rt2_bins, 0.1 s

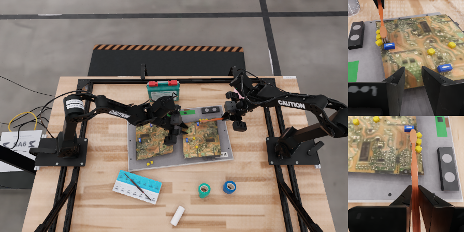R 140 -215 63, -6 54 -84, 99 10 -1, 8. L 89 -39 47, -10 -80 -59, -99 12 0, 22. Camera -295 6 1027, 42 1 -91, 0 -100 -1

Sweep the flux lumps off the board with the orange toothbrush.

0 133 128 135 129 127 128 255 128 128 128 128 128 128 186
